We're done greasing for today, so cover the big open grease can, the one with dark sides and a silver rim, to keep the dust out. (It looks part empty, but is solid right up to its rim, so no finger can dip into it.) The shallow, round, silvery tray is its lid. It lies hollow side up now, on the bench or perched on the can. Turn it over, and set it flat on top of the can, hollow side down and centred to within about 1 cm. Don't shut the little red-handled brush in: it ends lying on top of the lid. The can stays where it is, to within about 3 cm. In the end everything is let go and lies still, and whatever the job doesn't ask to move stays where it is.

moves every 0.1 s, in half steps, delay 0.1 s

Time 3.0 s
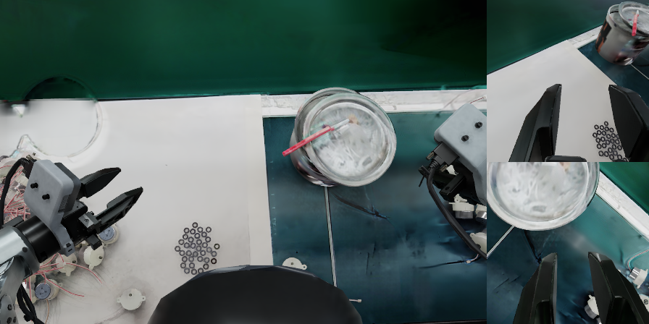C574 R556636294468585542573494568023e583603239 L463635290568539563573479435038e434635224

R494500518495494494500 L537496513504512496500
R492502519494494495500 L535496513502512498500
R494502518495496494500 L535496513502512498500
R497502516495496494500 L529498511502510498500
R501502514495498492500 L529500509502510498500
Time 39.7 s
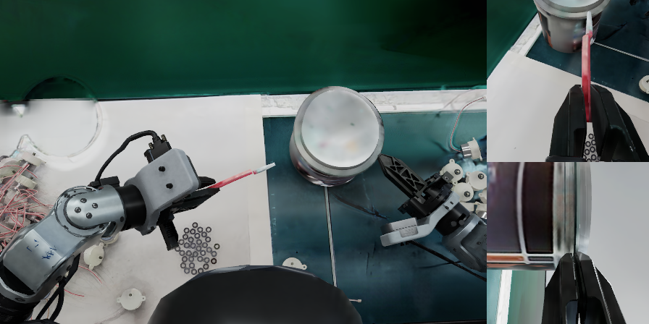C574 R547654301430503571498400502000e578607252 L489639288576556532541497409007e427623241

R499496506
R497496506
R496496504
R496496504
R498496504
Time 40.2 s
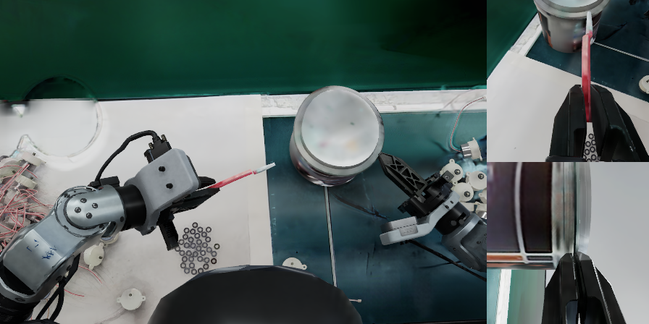C574 R547653301431503572498400502000e578607252 L489639288576556532541497409007e427623241

R498498502
hold
hold
hold
R500500496 L512498505
R503500492 L521498512
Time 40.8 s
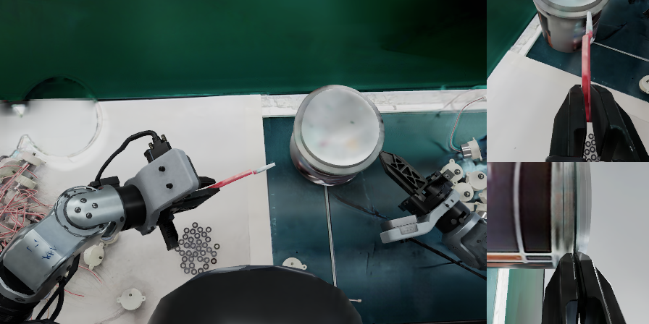C574 R547653302431502572498400501000e578607252 L489639288576556533541498409007e428624242

R507500491 L529500513
R509500487 L529506513
R513502485 L529506513
R516506483 L529506513
R520510482 L529504513
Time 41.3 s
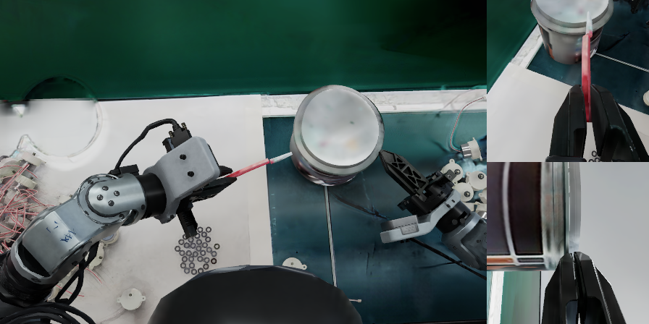C574 R547651302430499572501400499000e578607252 L496638292576556533541498409007e432625249

R522512480494502495500 L529504515
R522512478494502495500 L529504515
R522510478494502495500 L529504515
R524510478494500495500 L529504517
R524512478494500495500 L529504517
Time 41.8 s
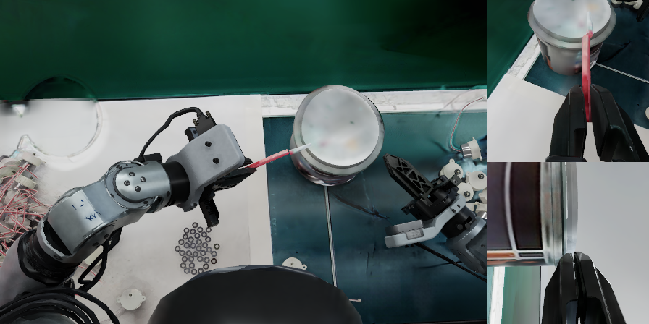C574 R548651300431498572501400499000e578607251 L502638295577556532540497408007e438627255

R522512478494500495500 L528504519
R524512478497502494500 L528502519
R524512478497502494500e510500479 L528502519
R524512478495502494500e510500477 L528502519
R519506486497500494500 L531502517e518490522
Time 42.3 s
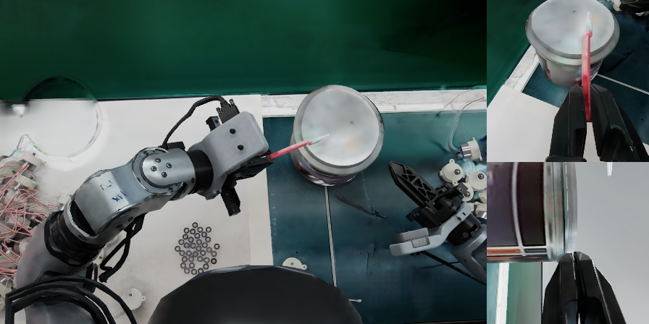C574 R550652297431499572502400501000e579607250 L509639298576556531540496409007e443627260

R515504491499500494500 L530502519e518488522
R513510489497500494500 L533502515
R515510489497502494500 L533502515
R513510489494502495500 L533500517
R513510489494502495500 L532500521
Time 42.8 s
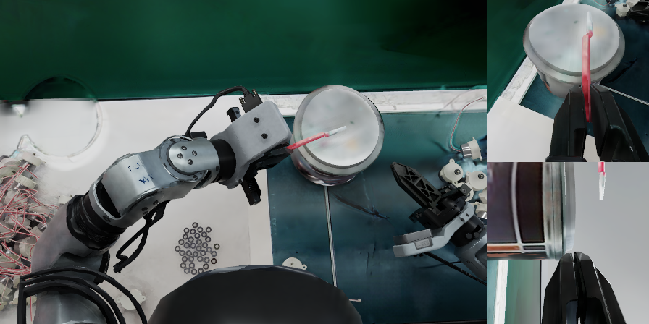C574 R551652297430499572501400500000e579607248 L515640302576557531541496409007e448626264

R509508491 L532502519
R507508493 L530502519
R504504496 L521500514
L519500512
L521500512
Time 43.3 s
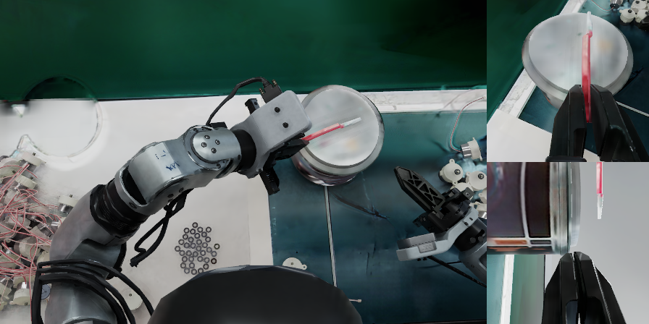C574 R552653296431501572500400502000e580607248 L519642305575558532541496409007e453625267

L525498512
L523500512
Re503504490 L521500510
Re503504488 L519498510
R500496504 L517496510
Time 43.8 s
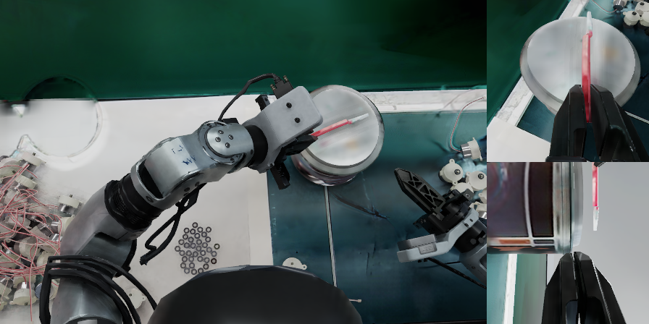C574 R552653295431502572500400503000e580607247 L523643307575558532542496409007e455625268

R497494506 L515498507
L514500505
L514500503
L512500503
L512500503
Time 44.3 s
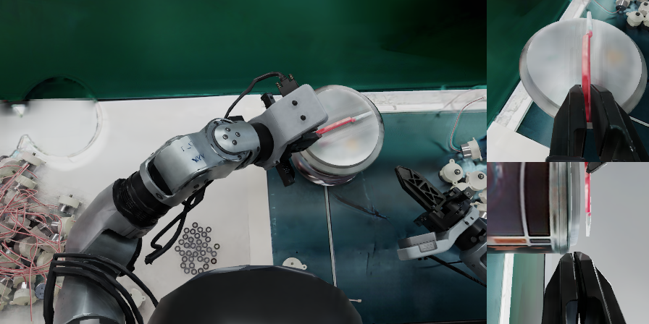C574 R552653296431501572500400501000e580607247 L525645308575558532542496409007e457625268

L510500503
L512500501
L512500501
L512500501
L510500501
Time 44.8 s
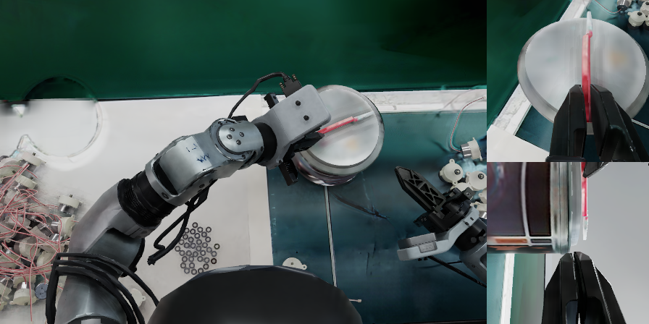C574 R552653296431501572500400502000e580607246 L526646309575558532542497409007e457626268

L510500501
L510502501
L512502501
L512502501
L510500501
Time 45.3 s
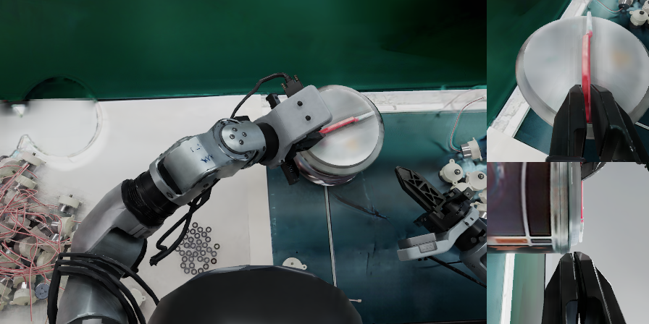C574 R552653296431501572500400502000e580607246 L526647310575557532542497409007e458626268

L508498499
L506498499
L506498499
L506498499
L506498499
hold
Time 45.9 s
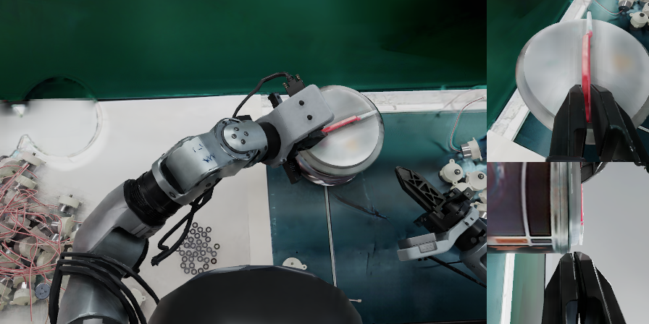C574 R552653296431501572500400502000e580607246 L527647310576557533541497409007e458626268

hold
hold
hold
R500500500500500500537 L500498500500500500531
R500500500500500500537 L500498500500500500531
R500500500500500500527 L502498500500500498523
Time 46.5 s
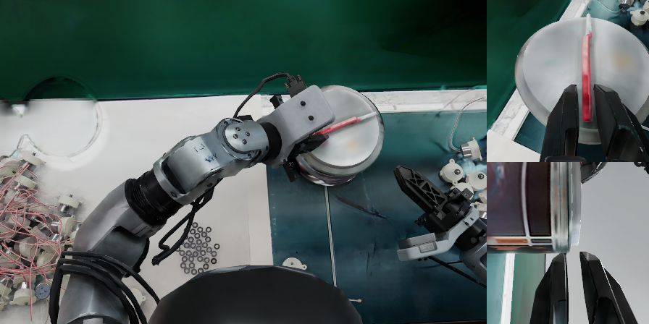C574 R552653296431501572500400502028e580607246 L527648310575558532541497409032e459626268

R500500500500500500508 L502496500502500498505
L502496500
hold
hold
L500488500
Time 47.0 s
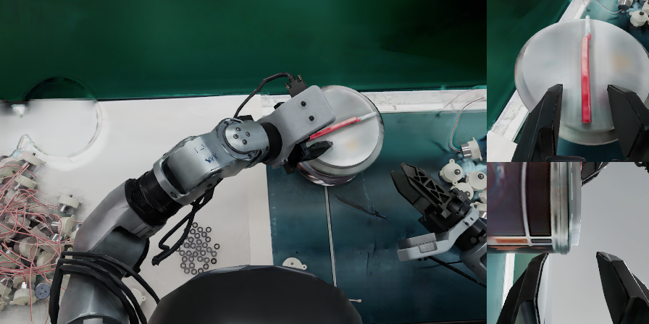C574 R552653296431501572500400502036e580607246 L527647310575557532541498409036e459626268

L498476500
L498470498
L495468494
L489474493
L485476493
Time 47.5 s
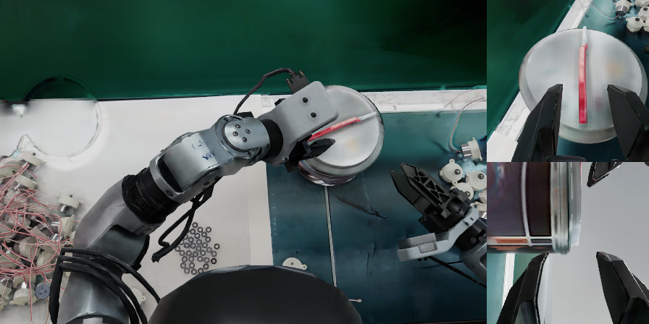C574 R552653296431501572500400502036e580607246 L527642309576557532541498409036e458624269

L484480497
L484484495
L484488495
L484490495
L485496493
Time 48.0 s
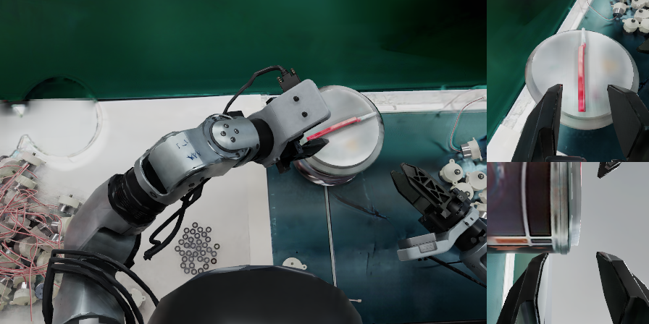C574 R552653296431501572500400502036e580607246 L524639308576557533540499409036e456624269

L485498493
L486498495
L488498497
L488498495
L488500495
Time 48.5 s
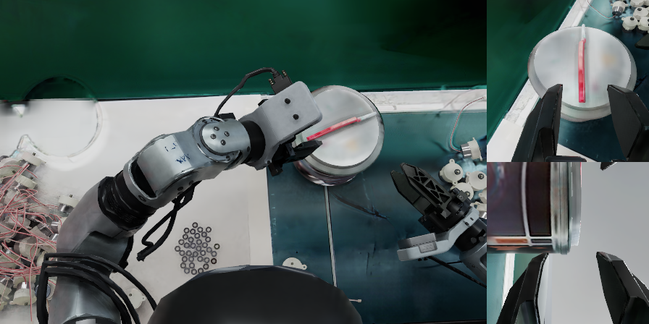C574 R552653296431501572500400502036e580607246 L521639307576557533540499409036e454624268

L488500495
L490500497
L490500497
Re503504490 L490500497
Re503504490 L488500495
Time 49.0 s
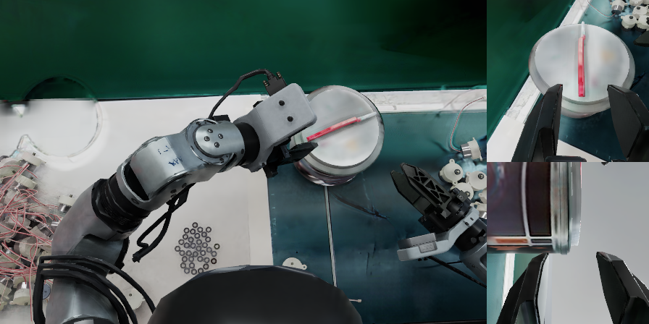C574 R552653295431502572500400502036e580608246 L520638306576557533541499409036e453624268

L488500495
R498496504 L488500495
L488500497
L490502497
L490502497
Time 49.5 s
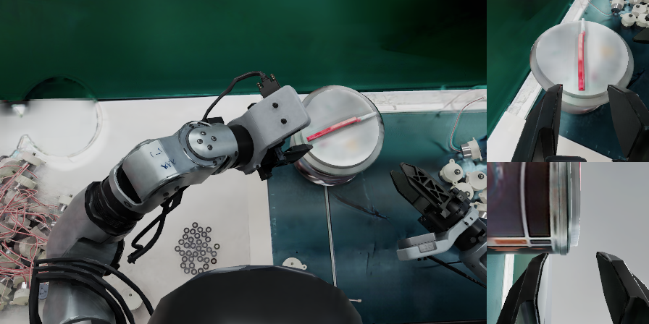C574 R552653296431501572500400501036e580608245 L518638306576557533541499409036e451624267

L494502497
L494500497
L496502498
L496502500
L496502500
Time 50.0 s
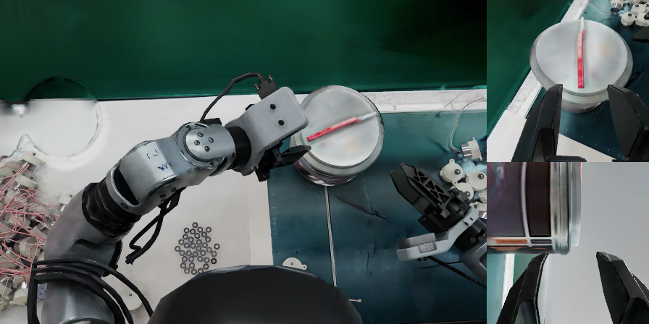C574 R552653296431501572500400502036e580608245 L518638305576556533540499409036e451624267

L496502500
L496502500
hold
hold
hold
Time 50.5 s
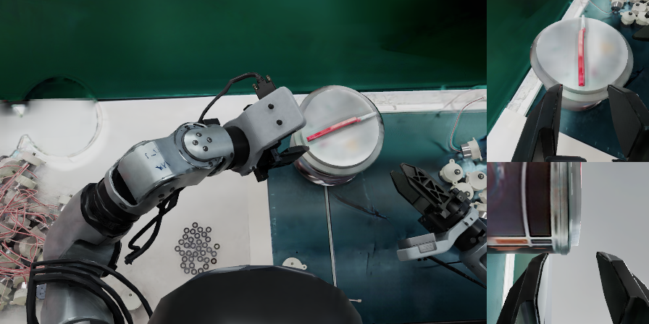C574 R552653296431501572500400502036e580608245 L517638305576557533541498409036e451624267

hold
hold
hold
hold
hold
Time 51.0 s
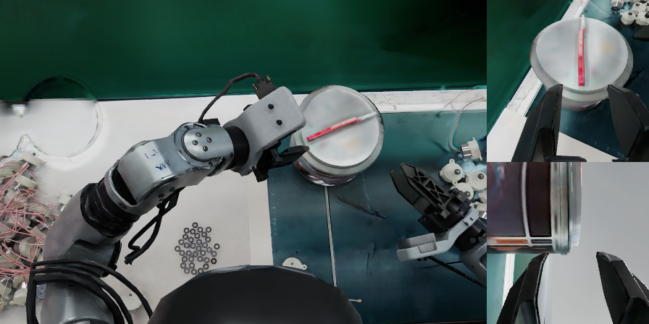C574 R552653296431501572500400502036e580608245 L517638305576557532541498409036e451624267

hold
hold
hold
hold
hold
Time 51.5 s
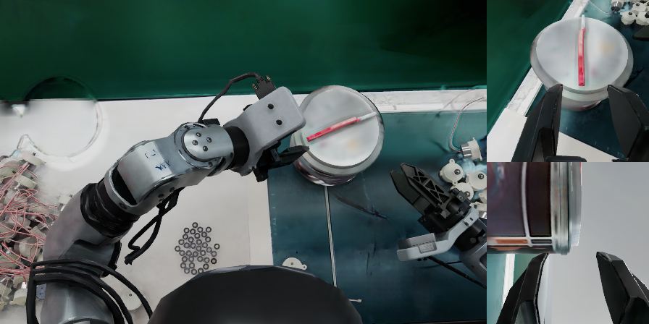C574 R552653296431501572500400502036e580608245 L517638305576557532541498409036e451624267

done
